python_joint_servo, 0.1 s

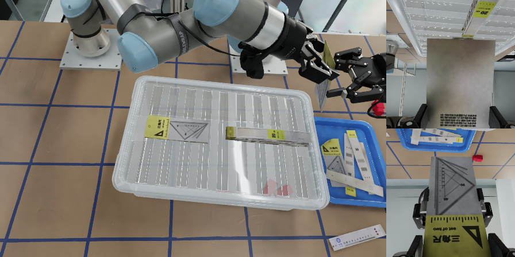R joints 123 -62 73 -151 -42 146, 480 336 445, 0 91 -42, -100 0 -1, 78. L joints -49 -100 -86 -144 44 -22, 480 358 382, 2 -94 -34, 100 2 1, 73. Camera 870 7 830, -49 6 -87, 2 100 6
right.servo_j([2.152, -1.074, 1.272, -2.628, -0.726, 2.553])
right.gripper.move(0.078)
left.servo_j([-0.851, -1.754, -1.509, -2.516, 0.767, -0.380])
left.gripper.move(0.073)

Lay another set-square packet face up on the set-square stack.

right.servo_j([2.152, -1.075, 1.271, -2.626, -0.726, 2.552])
right.gripper.move(0.062)
left.servo_j([-0.851, -1.754, -1.509, -2.515, 0.768, -0.380])
left.gripper.move(0.062)
